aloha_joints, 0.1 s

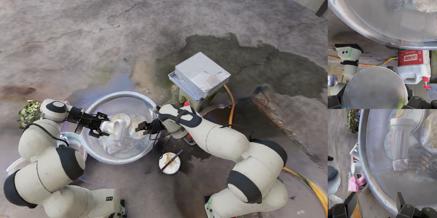R joints 19 -5 20 -137 84 140 -30, 381 129 291, 0 81 -59, 7 -59 -81, 64. L joints 6 -5 19 -131 -45 81 -46, 384 292 335, -17 -87 -46, 99 -16 -7, 77. Camera -110 9 1282, 55 -2 -84, -4 -100 0
[0.112, -0.082, 0.339, -2.283, -0.786, 1.420, -0.808, 0.88, 0.339, -0.079, 0.355, -2.400, 1.468, 2.437, -0.530, 0.72]

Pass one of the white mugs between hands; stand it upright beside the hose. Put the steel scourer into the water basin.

[0.089, -0.162, 0.309, -2.368, -0.851, 1.446, -0.869, 0.42, 0.333, -0.202, 0.298, -2.529, 1.771, 2.286, -0.723, 0.65]
